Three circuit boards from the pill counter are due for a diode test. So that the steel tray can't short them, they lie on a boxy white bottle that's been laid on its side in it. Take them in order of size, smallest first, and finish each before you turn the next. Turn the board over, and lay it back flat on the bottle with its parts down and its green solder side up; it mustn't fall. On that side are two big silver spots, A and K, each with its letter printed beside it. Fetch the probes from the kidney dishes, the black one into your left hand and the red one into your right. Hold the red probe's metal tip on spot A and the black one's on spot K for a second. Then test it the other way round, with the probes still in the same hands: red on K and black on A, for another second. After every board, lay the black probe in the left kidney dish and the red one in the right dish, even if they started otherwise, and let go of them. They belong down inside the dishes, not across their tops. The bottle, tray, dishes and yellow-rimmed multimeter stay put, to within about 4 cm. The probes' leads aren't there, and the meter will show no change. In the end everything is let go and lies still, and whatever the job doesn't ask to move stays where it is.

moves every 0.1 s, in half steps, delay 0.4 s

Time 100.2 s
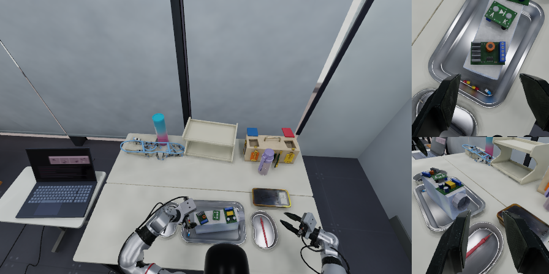C547 R579717338423519561563501578035e595691273 L487727342555579526545498410068e439694296

R507494504
R504496501
R501498501
hold
hold
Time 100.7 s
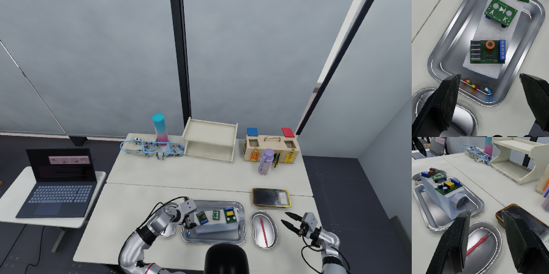C547 R580716338424518562564501577035e595691273 L487727342555579526544498410068e439694296

hold
L516522507
L530542515
L531548516
L522540515
L516534512
L516530512
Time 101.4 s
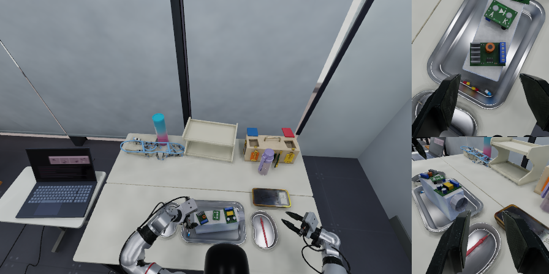C547 R580716338424518563564501577035e595691273 L491730342556579525543498410068e440695298

L509520508
L502510504
hold
hold
hold
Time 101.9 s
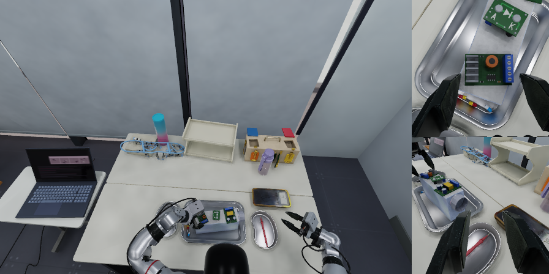C547 R580716338424518563564501577035e595691273 L495737345556579525543498410068e443701302

R500500500500500500539 L500500500501500501472
R500500500500500500539 L500500500501500501472
R500500500500500500524 L500500500500500500484
R500500500500500500505 L500500500500500500489
L500500500500500500489
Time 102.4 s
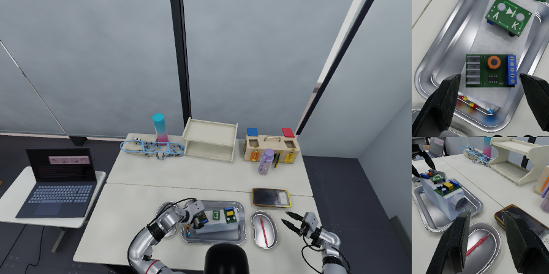C547 R580716339424518563564501577050e595691273 L495738345555579525544498410056e443701302

L500500500500500500489
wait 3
L501468499500502497490
L503434500501502493490
L516416501505508469490
L525422499509514447490
R466486504505490513500 L531428502514518433490
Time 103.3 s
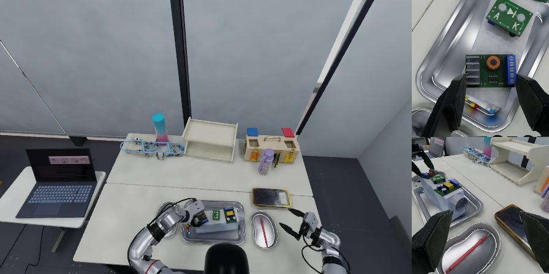C547 R580716339424518563564501577073e595691273 L495737345555580526544499410052e443701301

R432474507510482524500 L535422506518520429490
R393458511515472536500 L534420508520520427490
R374450513516466544500 L533418506520518427490
R363446513518462548500 L530420504520518427490
R362450511519460546500e484580548 L527420504520518427490e526560511
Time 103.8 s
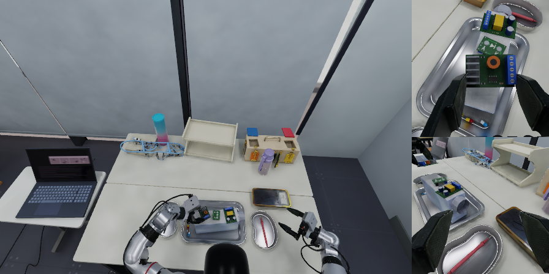C547 R575714339420511559559503580073e594694275 L499723345580555523534489406052e441702299

R362452509519460543500e469586561 L524424504518518426490e537562516
R364448509521462542500 L518428504518516429490
R376450508521466536500 L516430504518516432490
R384460508518470534500 L517430500516518432490
R411474506513478524500 L516436501514516436490
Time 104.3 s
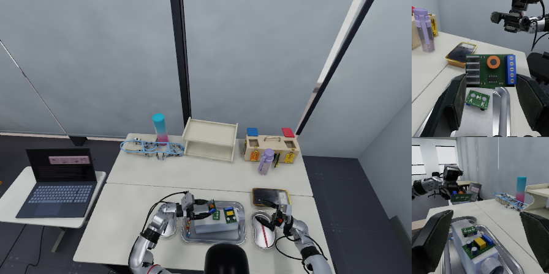C547 R545703343411470534533509594073e591706284 L507708346599501513513486402052e445713299

R432480504510482518500 L514440500516514440490
R463490501507490507500 L510452498513512452490
R482496496504494501500 L507462498511510463490
R493498493 L503476497507506479490
R491496492504496498500 L501484496504504490490
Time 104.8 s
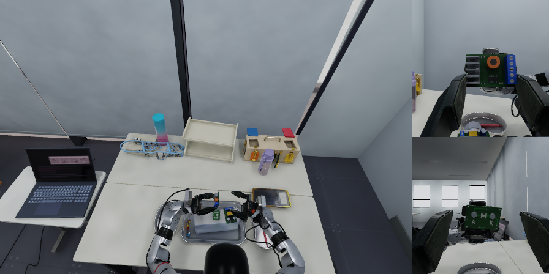C547 R523694345418443511511503599073e579718298 L512695347588452499496493400052e456723303

R491496492504496498500 L501490493
R491496492 L504490493
R493496493 L504490493
R494496494 L504492493
R496498496 L504494493
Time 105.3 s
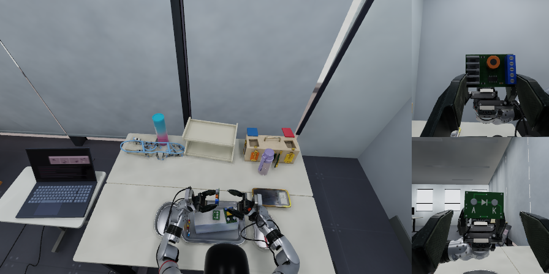C547 R521694346419442510510503599073e576719300 L513692347580440495492498400052e463725306

L503496494
L503496497
hold
hold
hold
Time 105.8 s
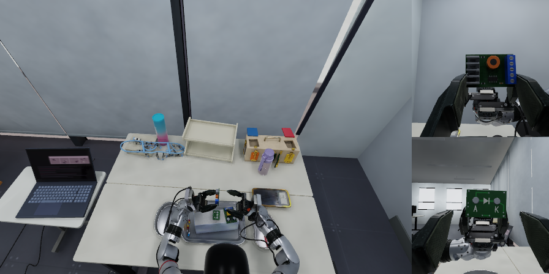C547 R520693345419442508508501600073e576718301 L513691347579439494491499400052e463725306

hold
R492492503503486500500
R483484506504472501500
R480486512503468503500
R486488514500474503500
R487490510499484501500
R489490506497494500500
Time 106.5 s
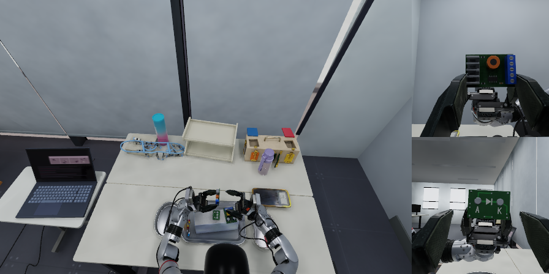C547 R518691344418443498499497600073e573717303 L513691346579439493491499400052e463724306

R486490500
R482486499
R487488499
R494494500
hold
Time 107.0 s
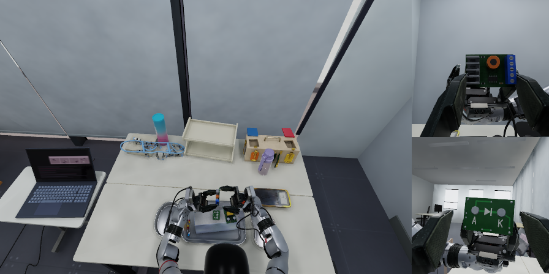C547 R514689345419442487487496599073e567714309 L513690346579439493491499400052e463724306

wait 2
R494496503
R489492506
R490494504
R496500504
hold
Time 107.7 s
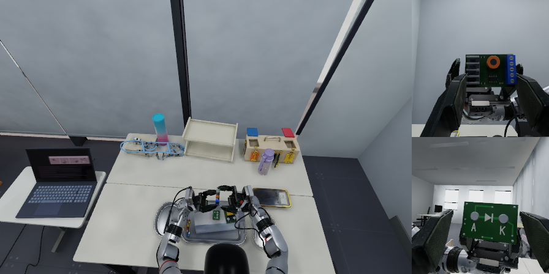C547 R512687345420442487487496599073e566714309 L513690346579439493491499400052e463724306

hold
hold
R501502501499500501471
R501502501499500501471
R501500501499500501485
R501500501499500501487
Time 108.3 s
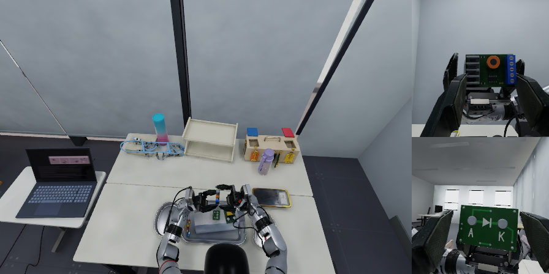C547 R511686346420442487487496599073e565713310 L513690346579439493491499400052e463724306

R501500501499500501487
R503500500499500501487
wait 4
R500500500500500500514
R500500500500500500509
R500500500501500499505
hold
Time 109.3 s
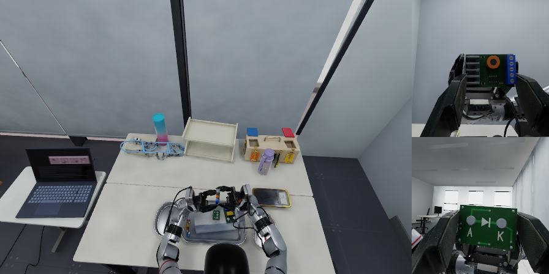C547 R511686346420441488487497599058e565714310 L513691346579439493490499400052e463724306

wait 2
R499502501497514497500
R499502501496528496500
R498500496496532496500
R494498494496530496500
R494498494499518499500
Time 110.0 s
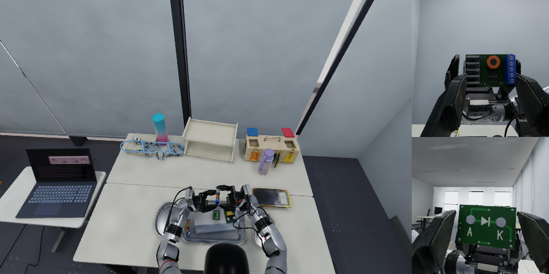C547 R512686347420441491490498599067e567714309 L513690346579439493490499400052e463724306

R494498494500508500500
hold
hold
hold
hold
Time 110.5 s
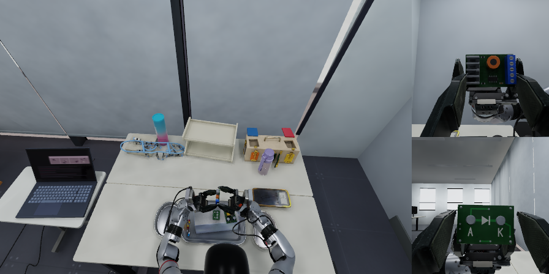C547 R512686346419443508508502600067e572716305 L513690346579439493490499400052e463724306

hold
hold
hold
R500500500500500500478
R500500500500500500478
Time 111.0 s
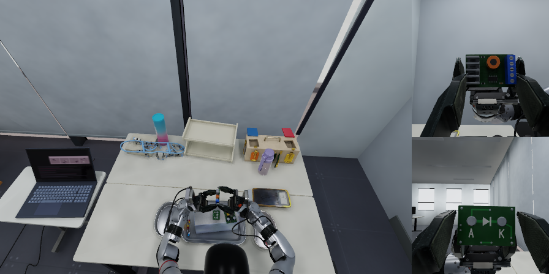C547 R511687346418443508509502600067e572716305 L513690346579439493491499400052e463724306

R500500500500500500488
R500500500500500500489
R500500500500500500489
R500500500500500500489
hold
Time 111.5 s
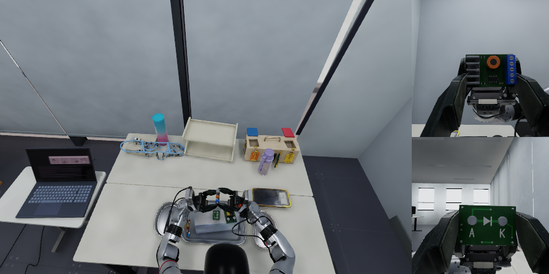C547 R511687346418443508509502600056e572716304 L513690346579439493491499400052e463724306

hold
hold
hold
L500500500500500500516
L500500500500500500516
L500500500500500500511
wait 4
L473522502
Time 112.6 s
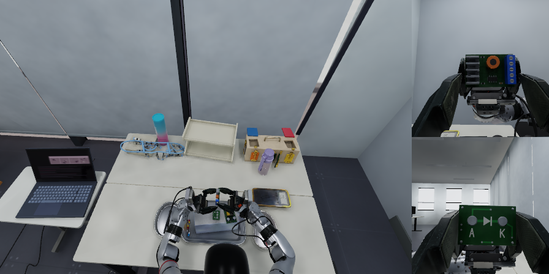C547 R511687346418443508509502600056e572716304 L513690346579439493490499400066e462724306

L444544504500498503500
L415558507496486521500
L403560509491474538500
R492518500498500482490 L404552505488468553500
R482534499498500462490 L414544500487468557500
R470552499496498441490 L415540502488466558500
R466558498494498434490 L415542505488464558500
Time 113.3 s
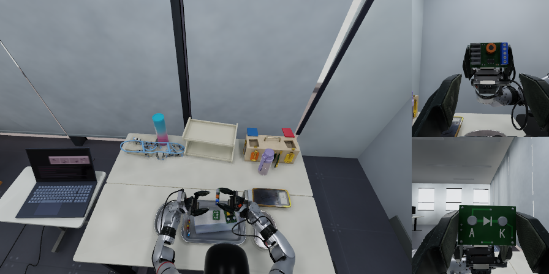C547 R511687346418443508509502600056e573715305 L499700348586449502499496400067e455723302

R465566499491498428490 L414544506488462558500
R465570499491498425490 L411546506486462558500
R467572499491500425490 L415554507484458554500
R472576501491502425490 L421562510483452550500
R475576503491502425490 L434572511480446541500
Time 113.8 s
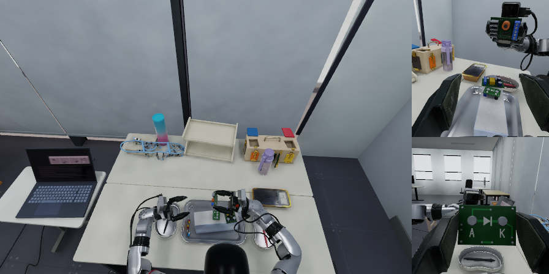C547 R506697346402480508508501600056e576707306 L479711348595494529529492405067e440713289

R476574505491504425490 L442576514480442536500
R477574506491504425490 L454582517479438530500
R482574510491506425490 L458586518481436526500
R486572512491506428490 L462586516479438522500
R492568514493508432490 L462586514478442520500
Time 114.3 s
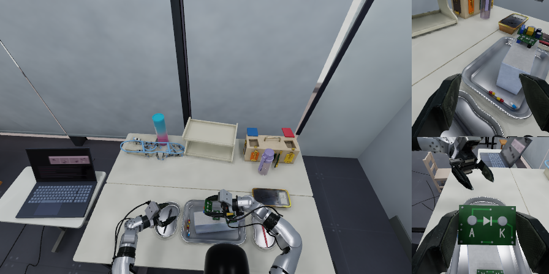C547 R497711344407537505505500600056e570695311 L462728349573536558564493423067e434705279

R500568514496508449490 L468576505479452516500
R506570517499510466490 L473562499483464514500
R510558515501508484490e482530505 L480536498490478510500
R507546513501506493490e494534503 L487518496494490506500
R505530513 L490508496
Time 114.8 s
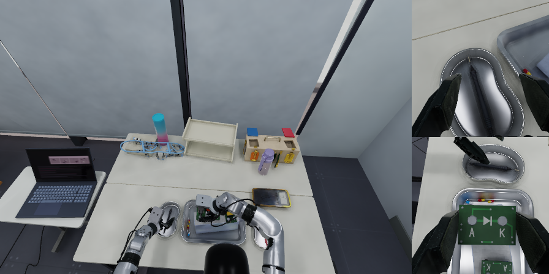C547 R491727343437578502505502600056e554687316 L455746353536555575591497459067e434706276

R499518510 L491504497
R499508510 L491504497
R500502508 L491504497
R502502507 L493502499
R503500506 L493500502
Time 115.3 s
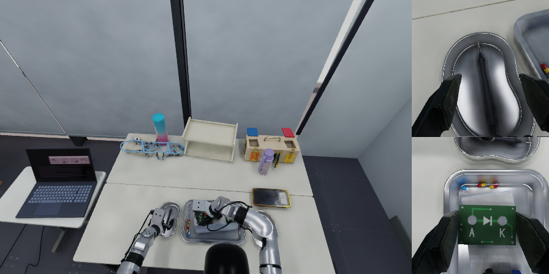C547 R492737344443582502507502600056e550692317 L454750353528560575594499466067e434708276

R503500506 L494498500
R503500506 L497500500
R503500506 Le503508497
R502500504
hold
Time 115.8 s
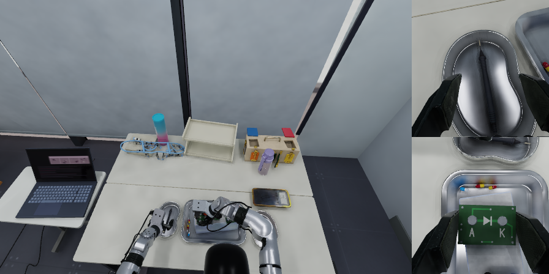C547 R492737344443582503507501600056e550692317 L453751353527560575594499467067e434708276

hold
hold
hold
hold
hold
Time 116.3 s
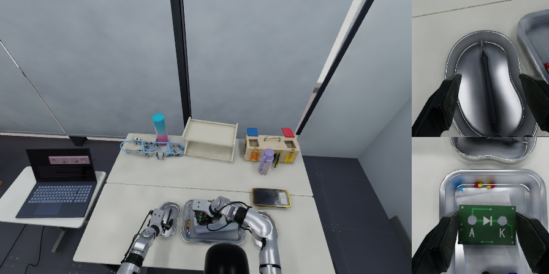C547 R492737345443582504508501600056e550692317 L453751353526560576595499467067e434709276

hold
R500500500500500500514 L500500500501500499464
R500500500500500500513 L500500500501500499464
R500500500500498500509 L499500501500500500478
L499498501500500500495
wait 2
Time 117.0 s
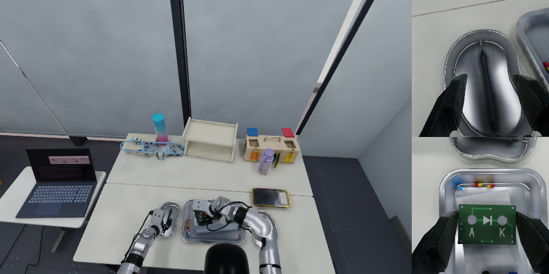C547 R492738345444582504508501600067e550692317 L453751352527560575594499467036e434709276

hold
R514468497500502503500
R528438497
R573440490503516508500
R607462484503528514500
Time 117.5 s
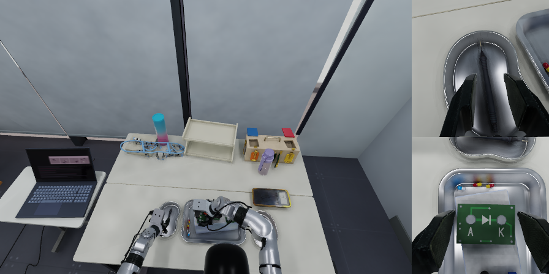C547 R492738345444582504508501600068e553692317 L453751353527560576594499467031e434709276

R631484476505536518500
R622488468505534518500
R620486471506532520500
R620484476509532522500
R621492480510538521500e574502382
